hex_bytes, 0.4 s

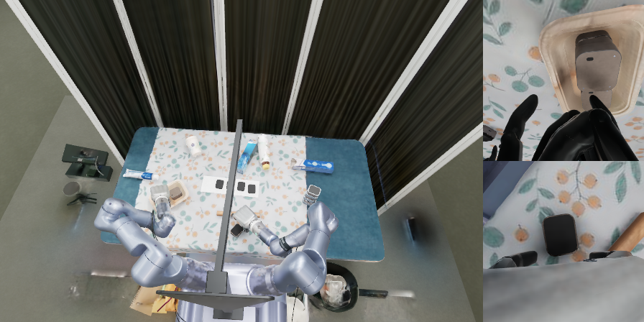R 13 1279 417, -27 95 -17, -62 -4 78, 63, tips -15 83 131, -25 135 142, -30 80 93, -38 85 71, -52 85 59. L -346 1244 524, 37 92 10, -39 6 92, 60, tips 25 84 127, 41 134 138, 34 78 80, 43 82 63, 56 84 49. Camera 1329, 1 86 52, 100 -1 0

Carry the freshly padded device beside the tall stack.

89F8018B48A96F36C14E880080080080080080080080080080080080080080080092F8F572C7788DE76F57A800800800800800800800800800800800800800800800
